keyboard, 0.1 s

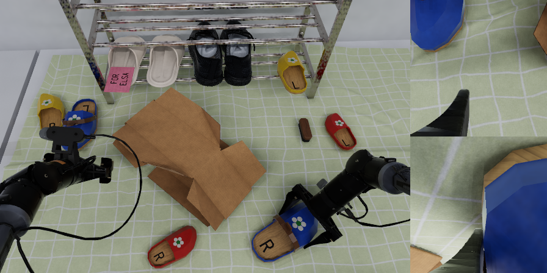R 220 753 221, -53 79 -32, 50 -2 -87, 87. L -274 652 343, 6 80 59, 100 0 -10, 99. Camera 777, 0 84 54, 100 0 0

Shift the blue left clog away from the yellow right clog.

R> x41 L> a6 f3 w8
